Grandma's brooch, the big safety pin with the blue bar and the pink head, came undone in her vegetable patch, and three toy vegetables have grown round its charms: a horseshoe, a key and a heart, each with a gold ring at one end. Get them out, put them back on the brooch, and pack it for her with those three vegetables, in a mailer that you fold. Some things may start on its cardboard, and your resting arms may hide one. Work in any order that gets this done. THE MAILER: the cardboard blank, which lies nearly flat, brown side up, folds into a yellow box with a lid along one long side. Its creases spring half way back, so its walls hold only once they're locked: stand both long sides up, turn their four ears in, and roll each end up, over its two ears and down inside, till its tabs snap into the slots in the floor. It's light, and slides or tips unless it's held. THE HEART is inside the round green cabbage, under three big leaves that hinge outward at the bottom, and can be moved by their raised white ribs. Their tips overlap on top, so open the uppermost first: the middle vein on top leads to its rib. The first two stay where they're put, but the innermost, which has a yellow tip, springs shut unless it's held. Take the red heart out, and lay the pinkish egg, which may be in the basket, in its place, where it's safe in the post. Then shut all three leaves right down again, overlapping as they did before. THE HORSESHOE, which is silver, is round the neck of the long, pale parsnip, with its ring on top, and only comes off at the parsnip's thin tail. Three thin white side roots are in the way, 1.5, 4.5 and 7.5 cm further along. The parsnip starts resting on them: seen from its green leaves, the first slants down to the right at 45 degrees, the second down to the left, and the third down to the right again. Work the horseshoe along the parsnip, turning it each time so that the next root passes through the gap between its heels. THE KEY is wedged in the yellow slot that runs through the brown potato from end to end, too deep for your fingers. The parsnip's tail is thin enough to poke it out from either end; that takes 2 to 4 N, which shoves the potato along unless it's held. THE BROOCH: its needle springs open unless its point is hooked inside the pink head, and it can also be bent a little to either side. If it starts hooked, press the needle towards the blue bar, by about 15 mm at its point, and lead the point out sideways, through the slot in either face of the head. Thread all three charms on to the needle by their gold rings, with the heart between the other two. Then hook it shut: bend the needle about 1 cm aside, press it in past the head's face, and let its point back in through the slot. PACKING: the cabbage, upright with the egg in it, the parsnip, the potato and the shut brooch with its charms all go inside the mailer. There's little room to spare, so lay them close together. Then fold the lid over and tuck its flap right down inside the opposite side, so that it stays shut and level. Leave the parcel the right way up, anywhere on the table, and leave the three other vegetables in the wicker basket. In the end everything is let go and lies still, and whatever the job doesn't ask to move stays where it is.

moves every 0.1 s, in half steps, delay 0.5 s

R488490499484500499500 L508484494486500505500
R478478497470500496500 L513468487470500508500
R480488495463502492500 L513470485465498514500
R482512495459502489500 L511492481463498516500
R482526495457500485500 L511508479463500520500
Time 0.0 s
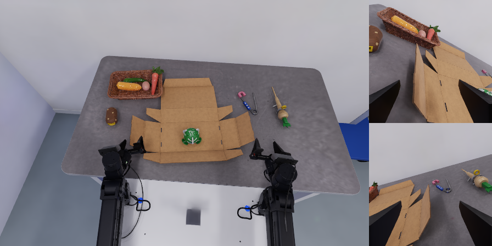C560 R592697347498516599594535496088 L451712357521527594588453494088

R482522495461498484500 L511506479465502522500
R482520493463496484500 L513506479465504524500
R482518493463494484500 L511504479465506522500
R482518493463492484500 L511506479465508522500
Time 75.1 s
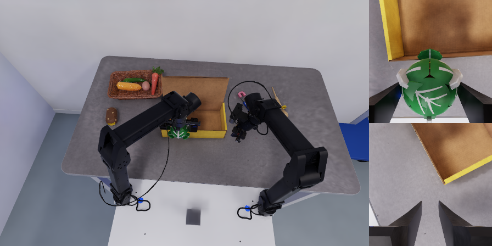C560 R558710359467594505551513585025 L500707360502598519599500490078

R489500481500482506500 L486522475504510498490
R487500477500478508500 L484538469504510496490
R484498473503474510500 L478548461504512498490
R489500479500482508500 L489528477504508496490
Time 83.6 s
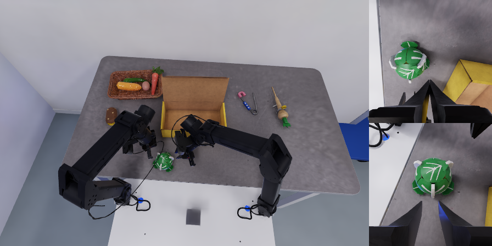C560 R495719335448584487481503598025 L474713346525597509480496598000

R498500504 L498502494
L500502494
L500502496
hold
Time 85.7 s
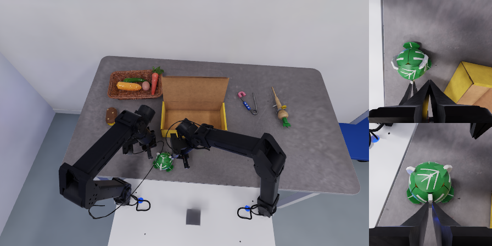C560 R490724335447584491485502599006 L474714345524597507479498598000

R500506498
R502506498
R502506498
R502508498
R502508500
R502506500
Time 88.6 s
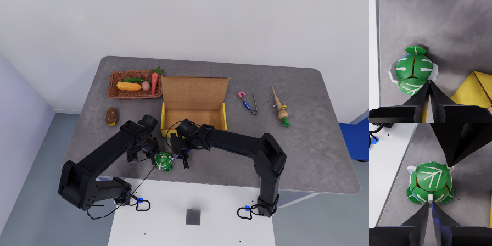C560 R490724335446584491486502599006 L476725342527596507475500597000

R504506500 L490518503
R504506498 L494514496
R504506498 L498510492
R504506500 L499508488
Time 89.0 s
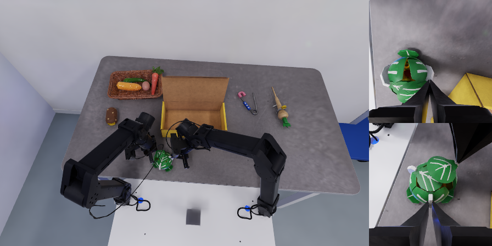C560 R490724335446584491486502599006 L473726346525596509474498597000

R504506500 L501508488
R504506500 L501508488
R504506500 L501508488
R504506498 L501508488
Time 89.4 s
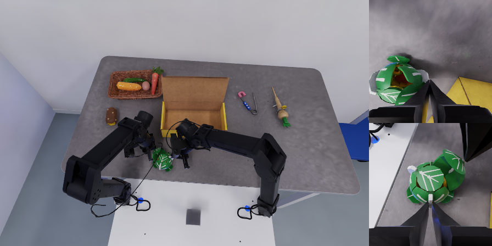C560 R490724335446584491485501599006 L471727349524597510474496597000

R504506500 L501508488
R504506500 L501506488
R502506500 L501504488
R502506498 L501504488
R504506500 L501504488
R504506500 L501504488
R502506500 L501504488
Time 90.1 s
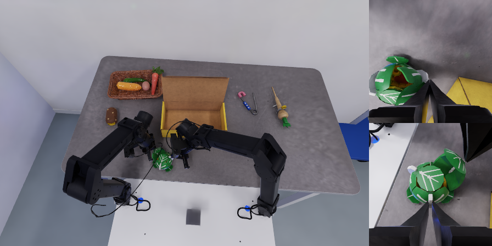C560 R490724335446584491485501599006 L471728349524597510475496597000

R502506500 L498462492
R502506500 L494418496
R502506500 L515414479
R504506500 L538430468508498503500
R504504500 L547464457506494504500
R504504498 L546486465508490503500
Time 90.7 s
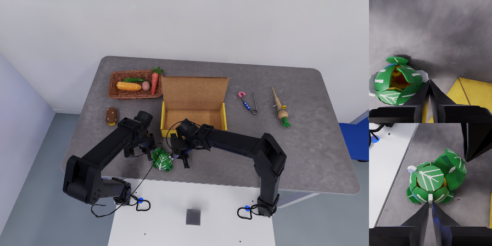C560 R490724335446584491484501599006 L471727348524597509475497597000

R504504498 L544498473510490503500
R504504498 L526514496512490501500
R504504498 L509528517512490499500
R504504498 L502536526512492499500
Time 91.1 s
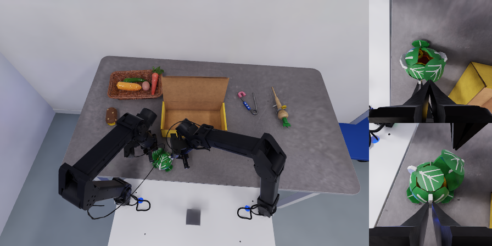C560 R490724335446584491485501599006 L478715339526596502480503598000

R504504498 L504536526512496499500
R502504498 L504518526514496499500
R502504498 L506500528514496497500
R502504498 L483492547514496497500
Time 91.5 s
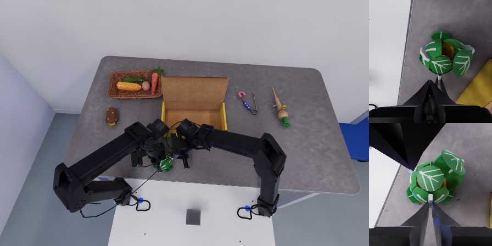C560 R490724335446584491485501599006 L484719331524597502478504598000

R502504498 L460496567512496499500
R502504498 L466496558510498499500
R502504498 L466494558510502499500
L458494569512500499500
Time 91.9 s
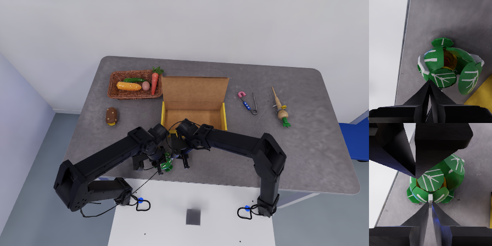C560 R490724335446584491485501599006 L484724331524597502478504597000

L464494562514500501500
L483492541514502501500
R502502500 L494488530512502501500
R502502500 L511464509512498501500
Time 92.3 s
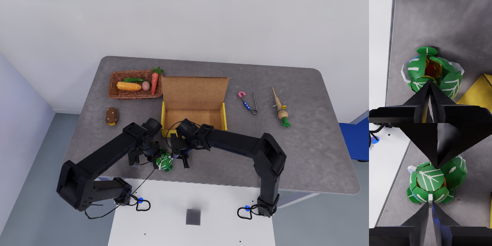C560 R490724335446584491485501599006 L477726338524597502475504597000

L522440493512498501500
L522450473510496503500
L516472467508494503500
L510486471508492503500
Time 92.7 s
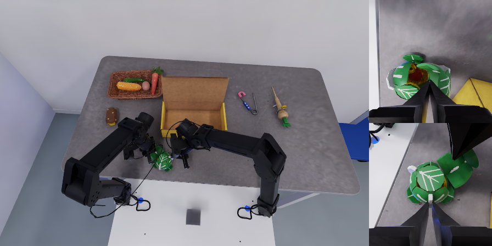C560 R490724335446584491485501599006 L472726343525597503476504597000

L506490494510492503500
L504490500510492503500
L506490500510494501500
L506490498510494501500
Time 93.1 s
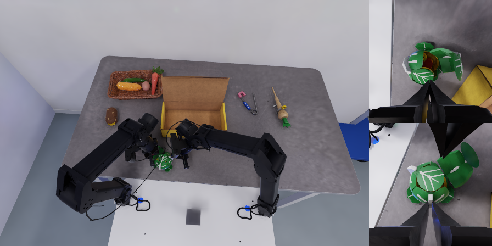C560 R490724335446584491485501599006 L477719337526596503479503598000

L504492502510494501500
L504492504510494501500
L504490506510494499500
L504490506510494499500
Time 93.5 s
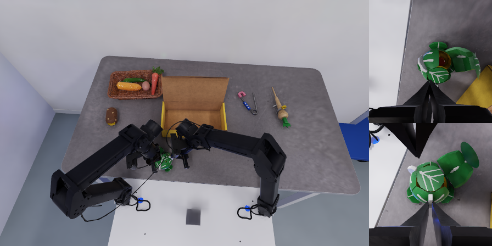C560 R490724335446584491485501599006 L479718330525597503479503598000

L504490506510494499500
L505492510510494499500
L503492516512496499500
L501492520512496499500
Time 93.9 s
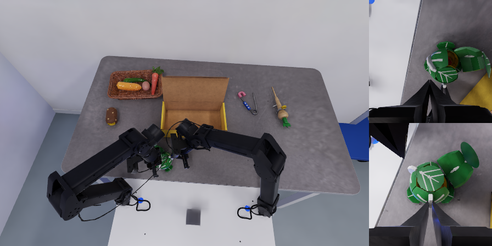C560 R490724335446584491485501599006 L480718327525597503478503598000

L501490522512496499500
L503490520510496499500
L503490520510496499500
L503490522512496499500
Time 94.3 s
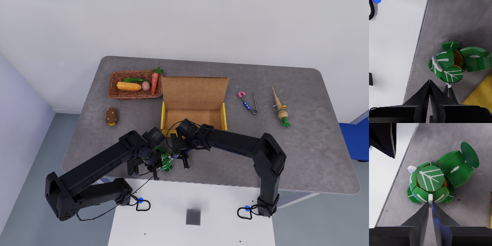C560 R490724335446584491485501599006 L481718324525597502478503597000

L503490522512496497500
L503490522512494497500
L503490522512494497500
L503490522510496499500
L503490522510496499500
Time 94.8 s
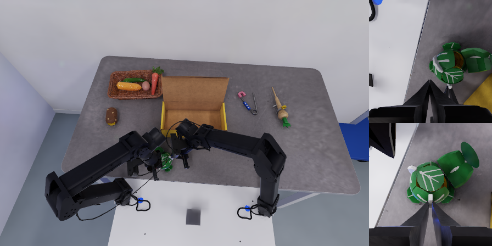C560 R490724335446584491485501599006 L481718324524597502478503598000

L503490522512496497500
L503488522512496497500
L503488524512496497500
L503490522512496499500
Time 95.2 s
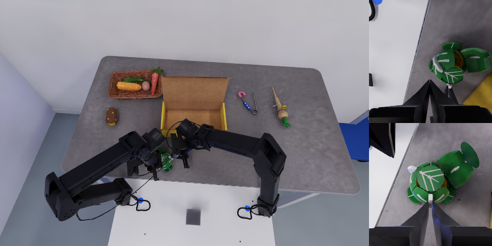C560 R490724335446584491485501599006 L480718324524597503478503597000

L503490522512496497500
L506510532512496497500
L509530542514494497500
L511536541516494497500
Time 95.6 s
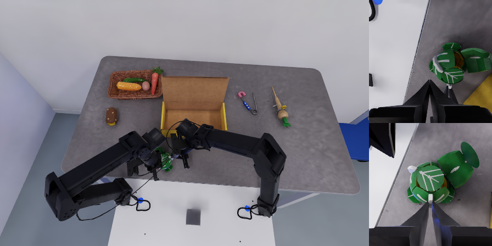C560 R490724335446584491485501599006 L480718324524597503478503597000

L510530537518496497500
L508512536518496497500
L506494536516496497500
L501486524516494497500
